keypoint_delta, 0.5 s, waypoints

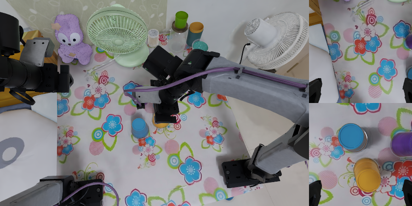R 5 541 230, -36 93 -3, -11 -1 99, 89. L -282 422 263, -1 89 45, 100 2 -1, 90. Camera 715, 0 91 42, 100 0 0

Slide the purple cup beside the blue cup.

R637442511435493580577499536 L615576561524507444536509512
